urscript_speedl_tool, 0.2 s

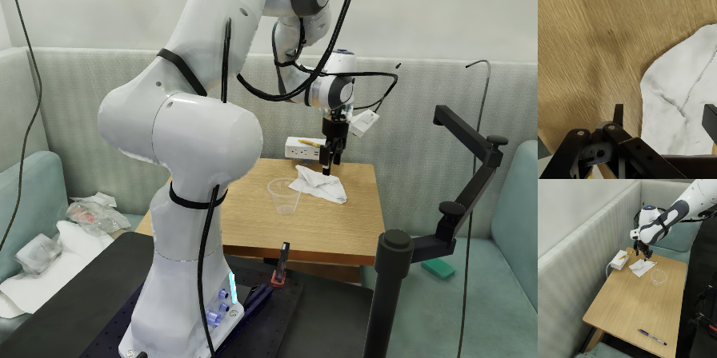R 186 618 1136, 0 100 0, -51 0 -86, 72. Camera 679, 0 50 87, 100 0 0

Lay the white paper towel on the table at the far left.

speedl(in_tool([0.000, 0.000, 0.000, 0.00, 0.00, 0.00]), a=5)
rq_move(44)
